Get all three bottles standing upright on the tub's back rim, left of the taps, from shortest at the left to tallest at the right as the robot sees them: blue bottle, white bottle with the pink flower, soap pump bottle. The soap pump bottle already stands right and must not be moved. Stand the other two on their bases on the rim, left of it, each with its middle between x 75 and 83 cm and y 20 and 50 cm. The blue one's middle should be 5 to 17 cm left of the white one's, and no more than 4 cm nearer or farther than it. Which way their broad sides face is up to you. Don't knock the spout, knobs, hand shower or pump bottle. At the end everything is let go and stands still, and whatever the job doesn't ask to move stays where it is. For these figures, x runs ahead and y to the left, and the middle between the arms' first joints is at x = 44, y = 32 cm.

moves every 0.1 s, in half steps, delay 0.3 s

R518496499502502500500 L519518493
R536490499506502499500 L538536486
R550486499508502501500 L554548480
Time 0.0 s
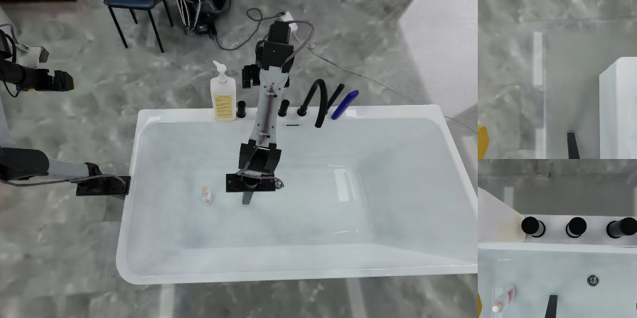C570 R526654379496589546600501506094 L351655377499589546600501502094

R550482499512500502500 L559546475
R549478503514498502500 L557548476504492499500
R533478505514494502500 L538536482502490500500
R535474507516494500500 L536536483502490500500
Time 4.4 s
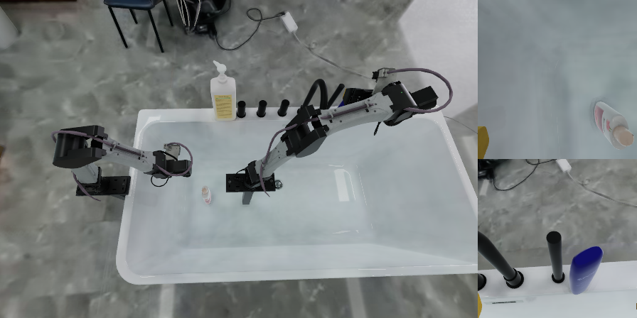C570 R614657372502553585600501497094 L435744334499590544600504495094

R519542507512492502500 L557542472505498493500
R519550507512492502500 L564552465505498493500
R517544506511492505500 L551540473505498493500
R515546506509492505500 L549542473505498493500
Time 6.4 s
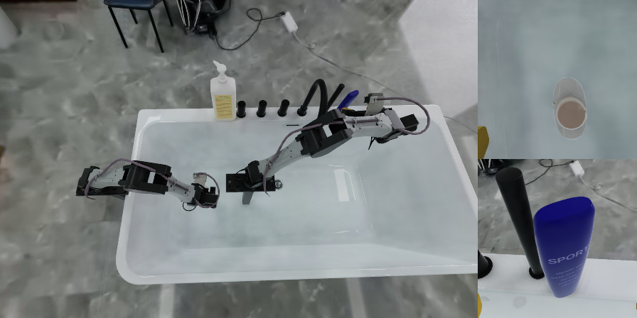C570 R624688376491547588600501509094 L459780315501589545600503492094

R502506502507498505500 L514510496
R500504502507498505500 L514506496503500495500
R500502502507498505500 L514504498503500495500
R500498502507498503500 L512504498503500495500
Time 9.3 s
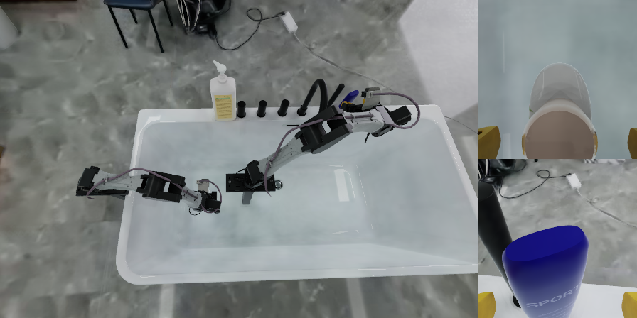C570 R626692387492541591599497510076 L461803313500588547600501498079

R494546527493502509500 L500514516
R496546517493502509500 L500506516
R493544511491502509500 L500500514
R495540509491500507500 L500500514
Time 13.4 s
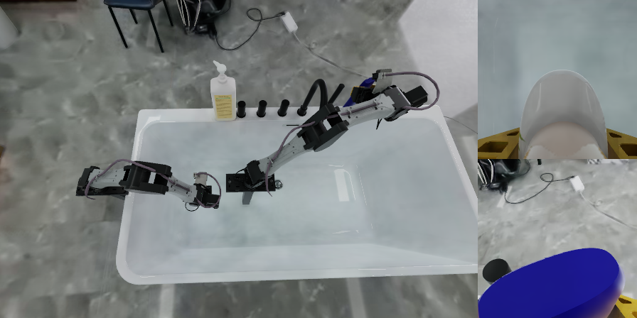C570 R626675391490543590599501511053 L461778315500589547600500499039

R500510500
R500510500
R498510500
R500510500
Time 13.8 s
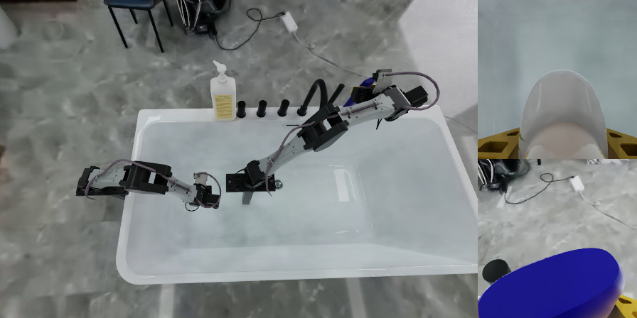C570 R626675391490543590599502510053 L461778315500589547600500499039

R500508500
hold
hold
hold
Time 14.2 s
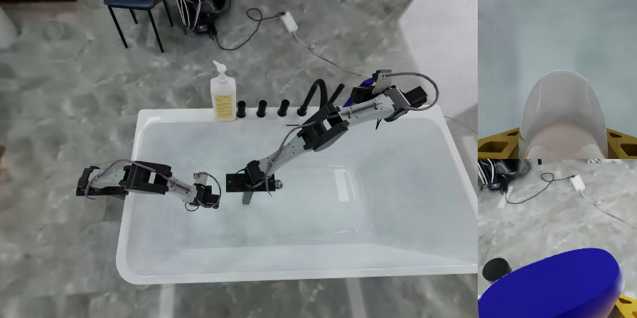C570 R626675391490543590599503510053 L461778315500589547600500499039

hold
hold
hold
R495484497500504500490 L497484508500502502490
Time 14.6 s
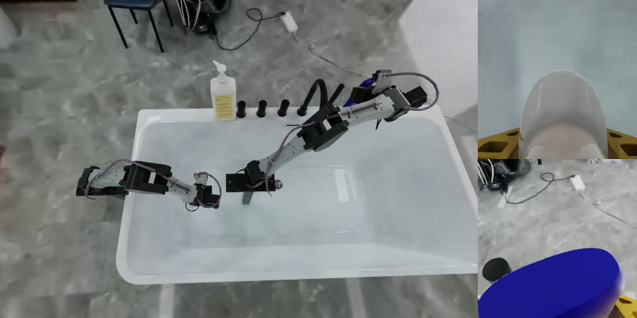C570 R626675391490543589599503510053 L461778315500589546600500499039

R491466493500510500490 L496464517500506502490
R480424487500520500490 L495428533500512500490
R471382480500528498490 L496392543500516498490
R460350477502534498490 L507364551499520494490
R456344476502538500490 L514356553501522494490
R452360479501540506490 L503362552501524496490
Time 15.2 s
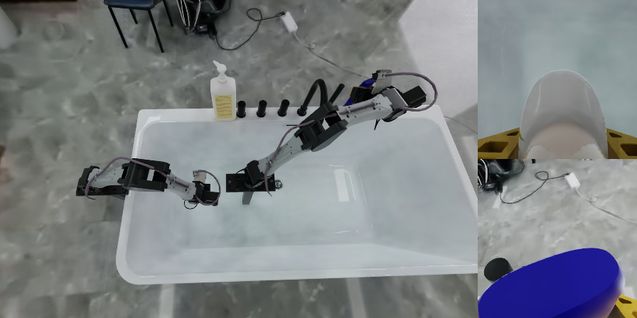C570 R625672390495545589600503504053 L459775318498589546600504497039

R451378485497542508490 L491370552502526500490
R444392492497542510490 L487374552500526502490
R440394492497542508490 L489374552500526502490
R428390494499540504490 L492372554500526500490
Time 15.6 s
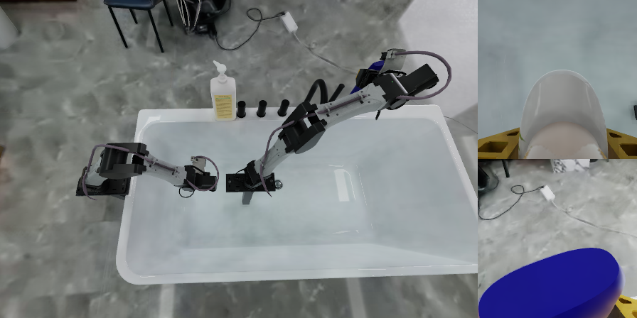C570 R618646386513542590599498486053 L461753327506589546599499489039

R421384495500540500490 L491374552500526500490
R423398497501534496490 L492388546500524498490
R429416496501530494490 L502398540501524496490
R437438495501526496490 L511402535501522492490
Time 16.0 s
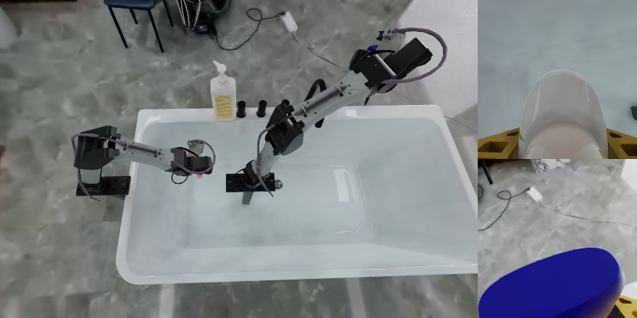C570 R605631386525546585595504470053 L459734337508589545598502479039

R465460495499522496490 L516420524501518492490
R461468495499520496490 L516418526501516490490
R451474497499518496490 L512414531501516490490
R431474500499516496490 L509402537501516490490
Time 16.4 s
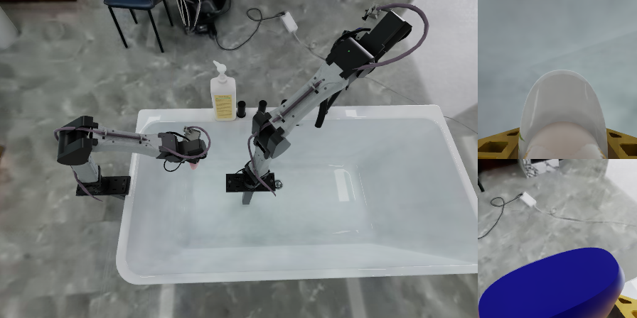C570 R590619387533545583592503462053 L456722344509589544595505470039

R451482495499514496490 L514412530502512488490
R456494492498514498490 L514412530502514486490
R455508494496514501490 L511412533502516488490
R441512498496512501490 L504404540501516490490
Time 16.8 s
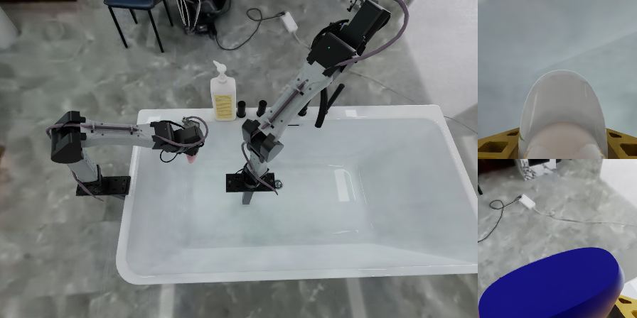C570 R579615388536544582591502460053 L455713350510590542593506465039

R459504496498512498490 L509414533502514488490
R460502492499514496490 L511414535504516485490
R454508492497514496490 L507414535502516488490
R441514494498510498490 L502406544502518488490
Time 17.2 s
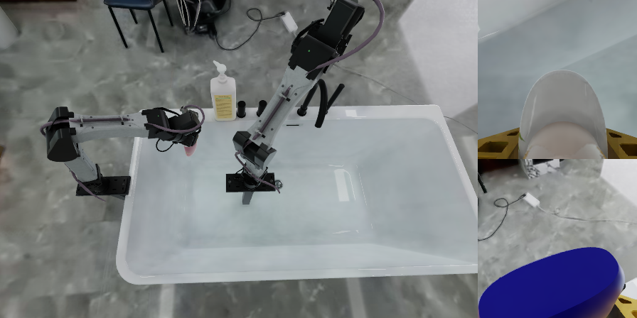C570 R567615388535545582592502460053 L454705356512590541592506460039

R465506495500512498490 L507418535504514485490
R468508490499514496490 L508420539504516485490
R460514492499514496490 L504420542502518488490
R445518494497510496490 L502414554502518488490
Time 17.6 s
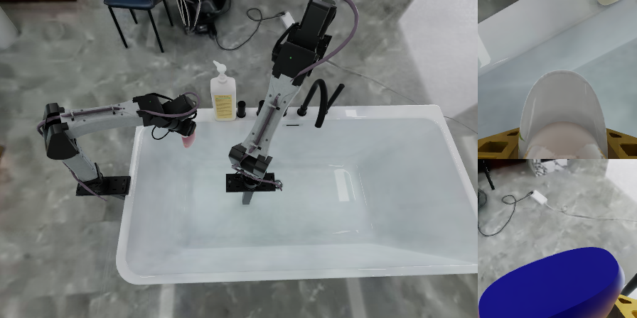C570 R554616388533545583593502462053 L453696363514591540590505456039

R469508492499512496490 L506432542502516488490
R472510490501514496490 L508448543503516492490
R464518489499514496490 L505460548499518494490
R446522492499510496490 L503460564499520494490
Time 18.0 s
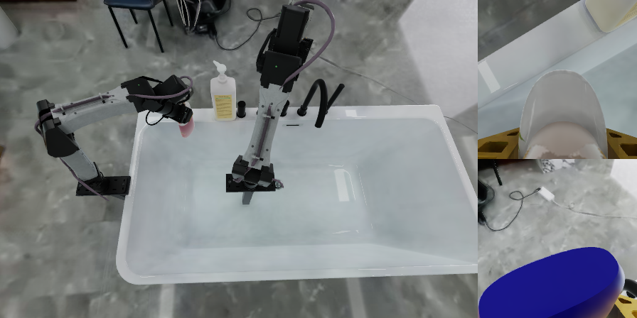C570 R542618387530546584594502465053 L452686371519590540587503452039

R471512494501514496490 L505468550501516494490
R475514492501516496490 L507482549501518494490
R466518491501514494490 L510492553499520494490
R448522489501510494490 L506496570497520494490
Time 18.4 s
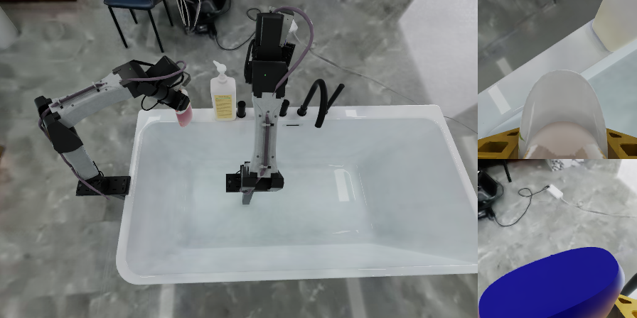C570 R530621385527546585595501469053 L450680381521590539585503447039

R477514493501514496490 L505496550499516494490
R479514493501516496490 L510508531501514494490
R468518490503516493490 L517516518501514492490
R448524489501510494490 L519532520499514490490
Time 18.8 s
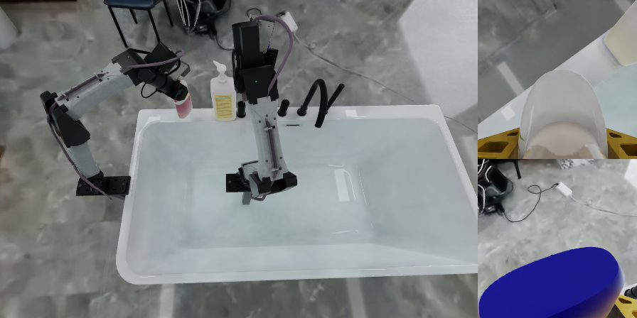C570 R519625383523546586596501473053 L448681391522590537582503443039

R473516494503514493490 L508538511495510495490
R473514498505516493490 L502544502494508499490
R461518497505514491490 L507538495494506499490
R445526496503510492490 L511534494495506497490
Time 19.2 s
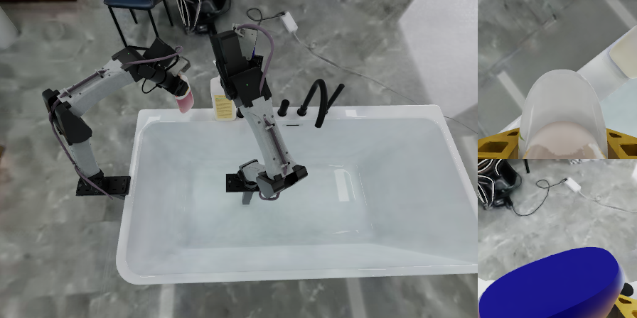C570 R509629380520547586597501477053 L448682396526588539580503440039

R466520501505514491490 L511526494495504497490
R472514504507516493490 L509526493495504497490
R476510501509516493490 L509524493495504495490
R472510502509512491490 L509524493495504495490
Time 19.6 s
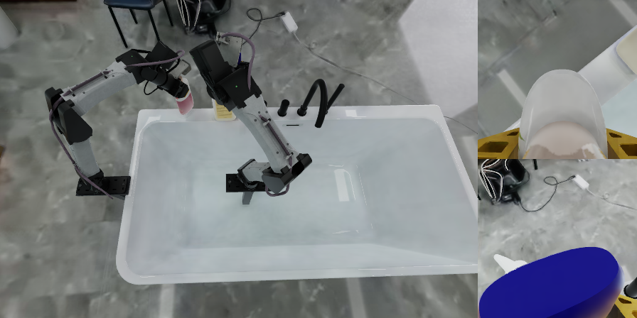C570 R499632378517548586598501481053 L448686397525589538579503439039

R477510505507512491490 L507520491497504494490
R485508506507512491490 L507516493497504494490
R491504505509512491490 L507512491497504496490
R493502507508512489490 L507506493497504494490
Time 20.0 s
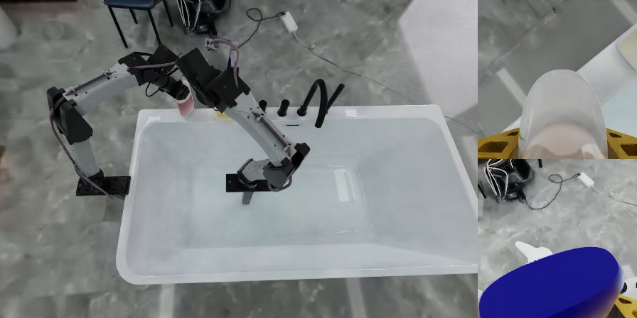C570 R492635377515548586598502482053 L448689397525589537579503439039

R495500507508512489490 L507506493497504494490
R493502509508512487490 L507510493497504494490
R493500507508510489490 L507512493497504494490
R495500507508510487490 L507512493497504494490
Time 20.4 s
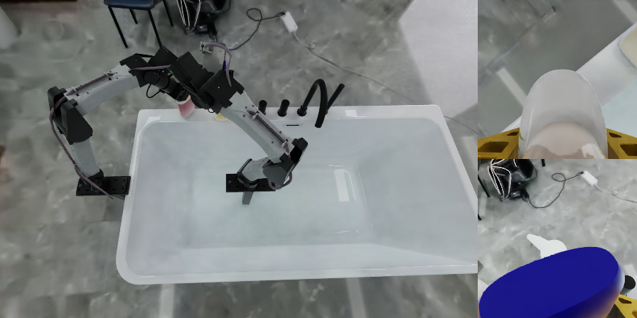C570 R488637376514548586598503482053 L448691397525590537579503438039

R501498508508510487490 L507508493497502494490
R505498509508512487490 L507504493499502494490
R508496511508512487490 L507502495499502494490
R508496511508512487490 L507504493497502494490
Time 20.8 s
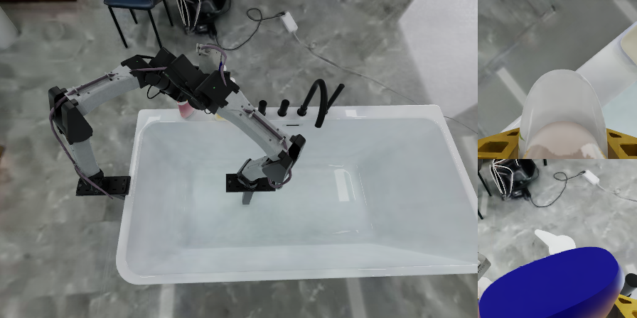C570 R486638375514548587598503483053 L448692397525590536579503438039

R507496509508510487490 L507504493497502494490
R507494509508510487490 L505502491497502494490
R507494509506510487490 L505502491
R509492507507508491490 L505502491
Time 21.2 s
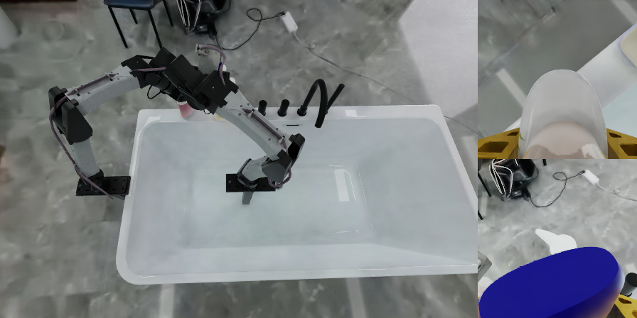C570 R485638376514548587598503482053 L448692397526589537579503438039

R508490503507506495490 L505502491
R508488501506504499490 L505502491
R504490499 L505502491
R502494500 L505502491
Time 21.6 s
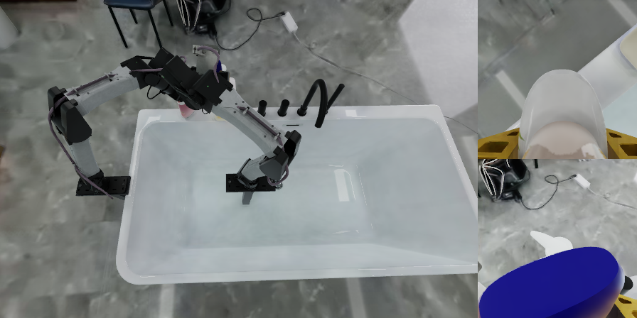C570 R486639377520546587598498479053 L448692397527589537579503438039

R500496500 L505502491
L503502493
L501502496
hold
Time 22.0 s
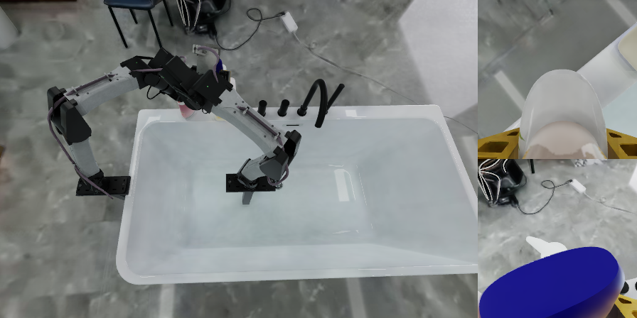C570 R486638377522544587597497477053 L448692397527589537578502438039

hold
hold
hold
hold
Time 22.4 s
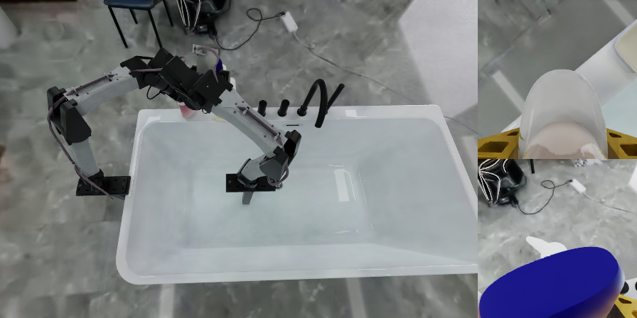C570 R486638377522544587597497477053 L449692397528589536578501438039

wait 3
L498502500500500502540
L498502500500500502540
L498500502500500502535
L497494508
L497494510507498503500
L498494512507498503500
L497494510506498501500
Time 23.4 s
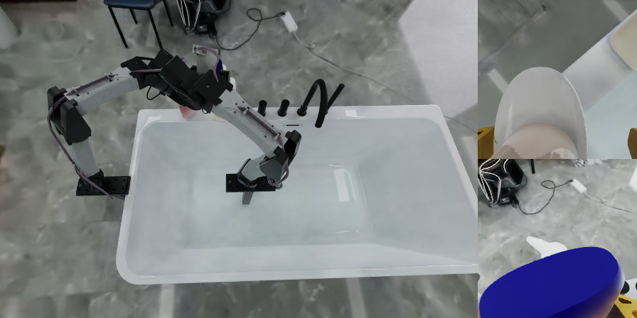C570 R486638377521544587597497477053 L449693395529590533577498437079

L497494510
L499494508
L501494506
L493470495
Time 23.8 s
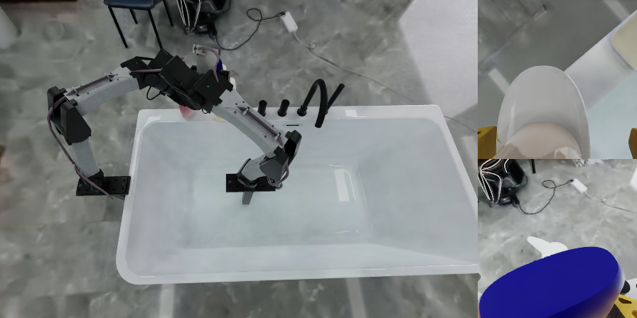C570 R486638377521544587597498478053 L449694395529590534577499437080

L484448486
L468428474502498498500
L460406471507496493500
L453400468509496491500
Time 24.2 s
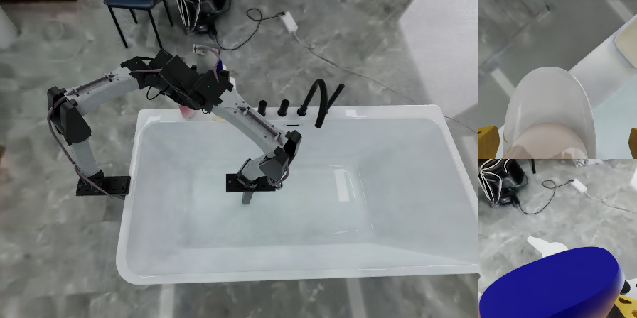C570 R486638377521544587597498478053 L448694395527590534578500437080

L460426475507496493500
R486506498500498500490 L448454475504494497500
R471512496 L432474473500492500500
R459518494500496500490 L417476467498490502500
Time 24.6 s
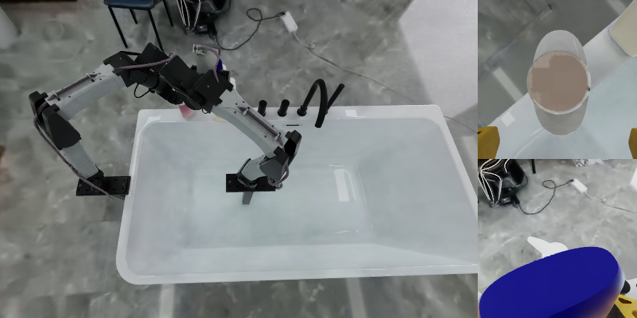C570 R486638377521544587597498478053 L442681390528589536578501438080

R465518497 L432476473500492500500
R455526496499498496490 L432476473500492498500
R443532494501496494490 L425484472498490500500
R430538492501496494490 L415486468498488500500
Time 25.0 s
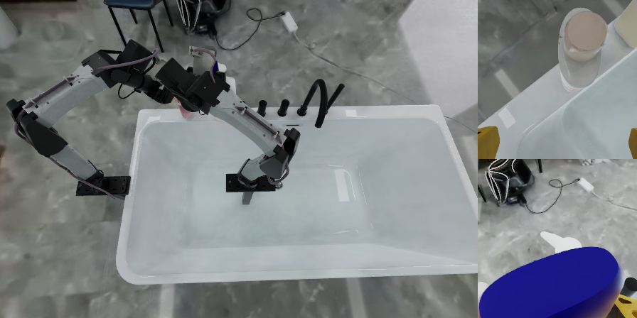C570 R482639376517545588598500481053 L433674386528588539580501440080

R445534496501498494490 L434486473500492500500
R445532498503500495490 L432486473500492500500
R443532498503498495490 L426492474498492500500
R429538496503496495490 L413494472498492500500
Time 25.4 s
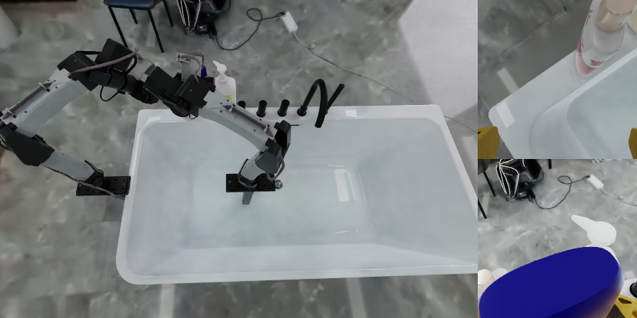C570 R472643374513546588599500485053 L422669382527586542584500445080

R443532498503498495490 L434494475
R443534500503498495490 L436494473500496500500
R441532500505498495490 L433498471498496500500
R429538500505498495490 L421498469496494499500
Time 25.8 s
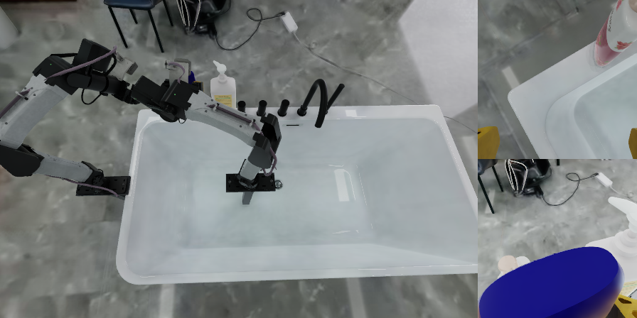C570 R462648373510546588599500489053 L410665379525585547587501451080

R444534502503498493490 L442498474
R444534506503498495490 L444498474498500498500
R443534508505498495490 L439502472496500499500
R432540508503498493490 L425502470498496498500
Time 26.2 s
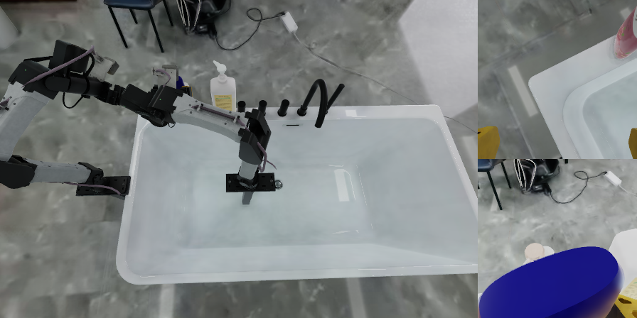C570 R452654373508546589600500492053 L397662376522584550590502457080

R446540504503498490490 L446500473
R445542512503498492490 L448502473497502496500
R442540518503498495490 L444504476495500495500
R433548524503498493490 L434502473497498494500
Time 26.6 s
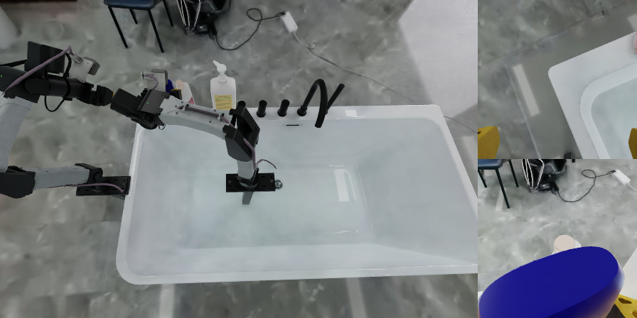C570 R442659374506546589600500494053 L385659373518582553593503464080

R454542517502498488490 L461502479499504496500
R459546526502498486490 L479504483499510496500
R459546538503500490490 L488508486497510494500
R450552548501500490490 L482508486495506495500
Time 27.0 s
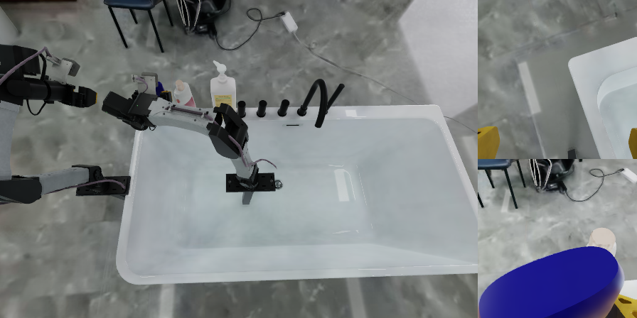C570 R432665377503545589600503495053 L373657370515582556596503471080

R471550538498500486490 L492506489497508494500
R476554546498502486490 L503506492497508494500
R475554552498502488490 L509504495499508494500
R469562565498502488490 L509504495497508494500
